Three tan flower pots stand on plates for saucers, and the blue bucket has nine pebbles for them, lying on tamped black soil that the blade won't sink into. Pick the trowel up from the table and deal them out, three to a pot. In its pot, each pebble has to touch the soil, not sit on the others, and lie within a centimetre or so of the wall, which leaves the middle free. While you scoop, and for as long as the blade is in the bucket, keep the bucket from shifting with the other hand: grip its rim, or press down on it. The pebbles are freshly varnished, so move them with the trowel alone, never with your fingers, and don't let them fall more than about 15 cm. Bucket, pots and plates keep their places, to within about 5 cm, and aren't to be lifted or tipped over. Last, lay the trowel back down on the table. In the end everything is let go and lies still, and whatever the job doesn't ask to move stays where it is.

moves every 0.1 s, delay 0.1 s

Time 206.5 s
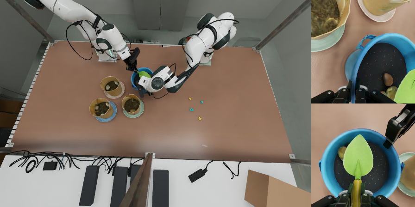C572 R462707388535591479465492407017e343599448 L482723357474590535472458586009e588632407

R501501498
R501503499
R501503499
R501503499
R501503498
R501503498
R501503498
R501503498
R501503498
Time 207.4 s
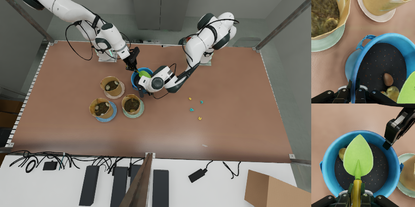C572 R462706388535591479465492407017e342600447 L482723357474590535472458586009e588632407

R501502498
R502500498
R503499499
R503498499
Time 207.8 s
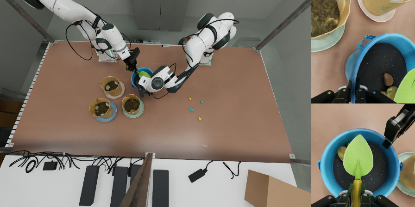C572 R462707387534592479465491407017e343599448 L482723357474590535472458586009e588632407

R502499500
hold
hold
hold
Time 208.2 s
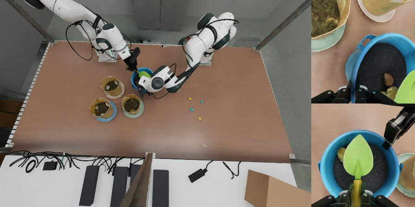C572 R462707387534591478465491407017e344599448 L482723357474590535472458586009e588632407

hold
hold
R499500500 L500500501501500500514
R498499499501499500490 L500500501501500500513
R497497497500497501490 L500500501501500500527
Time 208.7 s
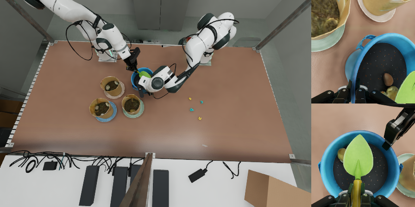C572 R463707387534591478465491407017e344599448 L482723357474590535472458586014e588632407

R496495495500495502490 L501500501501500500518
R494493492499492503490 L503497501501498500513
R493491491499489504490 L505495501501497500500
R493489491500488504490 L511491502500491500500
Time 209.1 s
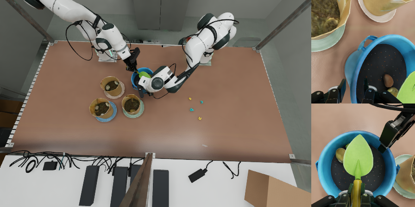C572 R462706385533592478467489406017e344599447 L481723357473590535471458586036e589632407

R493488493500487503490 L518488503500486500500
R493487494501485503490 L525486507500482499500
R492487494501484503490 L532485512500479498500
R492487492501480504490 L534487516500478498500
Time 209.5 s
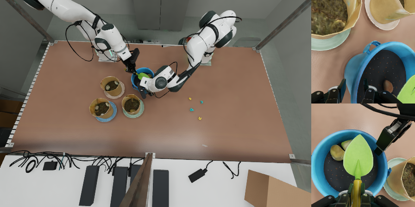C572 R460704380530592477478483404017e343600446 L481723356467589532459456580036e591628408

R491488490501478504490 L534490520499477498500
R492489488500475504490 L532495521499480498500
R493490488500474505490 L530498521499482497500
R495491488499473505490 L524499517499488497500
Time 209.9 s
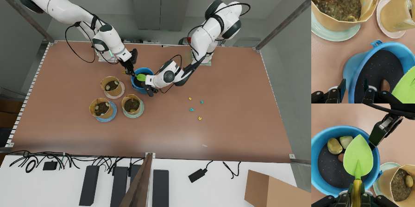C572 R458701374528593478498478402017e341602443 L486723359460589523442456568036e596618414

R496491488499473505490 L519498512499493498500
R498492487498472504490 L514495507500497499500
R498493487497472504490 L511493504
R499494487497472504490 L510492502499499499464
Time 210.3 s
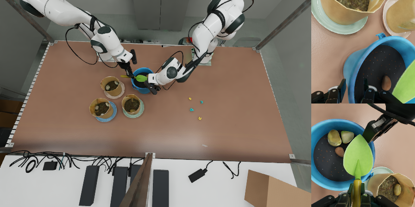C572 R457698368527594480523473406017e340604439 L490724362460589520436457563036e598614418

R499495488497472504490 L509491502499500499464
R501496488497472503490 L508491502499500499465
R502497489497472503490 L508491502499500499481
R503498490497472502490 L506492502499500500487
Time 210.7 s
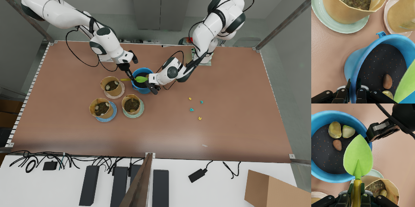C572 R458696361527594479547468418017e340606435 L491724362460590520435457563013e599613418

R503499491497472502490 L503492501500501500487
R504500492497471502490 L500492500500501501487
R505501493497471502490 L498492500
R507502495497471501490 L496493499
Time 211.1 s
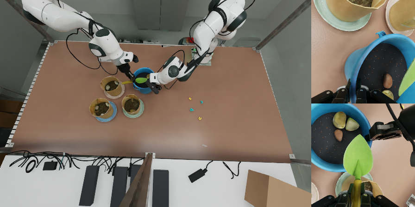C572 R460693356529593478567464435017e340609430 L493724362461590519434458563012e600612419

R508503496497472501490 L496493500
R508506497498473500490 L496495500
R507508499498474500490e483534469 L496496500
R504510502500480500490 L496498500
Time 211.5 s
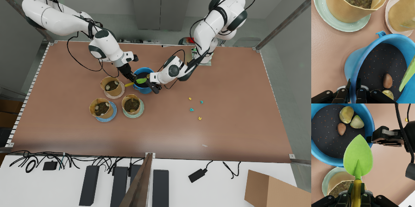C572 R463691352532592478581461456017e339612426 L493723362461590519435458563012e600612420

R504512504501482499490 L496498500
R504514504502482499490 L497499499
R504514504502483499490 L497500499
R504515504501483499490 L498500498
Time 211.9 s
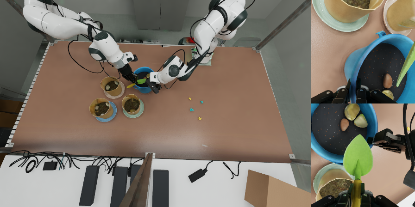C572 R465691351535591479587460470017e338616422 L492722363460590520435458563012e600611420

R505515505501483499490 L498501499
R505515506501485499490 L498502499
R504514506502487499490 L498502499
R503513507503490499490 L498503499
